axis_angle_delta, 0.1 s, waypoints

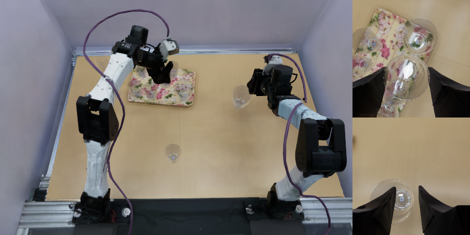R 471 -282 129, 87 17 -47, 12 -98 -15, 35. L 491 72 177, 25 -72 -65, -94 -33 0, 62. Camera -160 36 972, 49 0 -87, -2 -100 -1

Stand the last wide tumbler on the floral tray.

right position: -0.1 0.0 -1.6; rotation: 0.25 0.39 0.89 0.3; gripper: 3.5
left position: 0.5 0.0 -1.5; rotation: -0.87 -0.01 0.49 0.2; gripper: 5.5
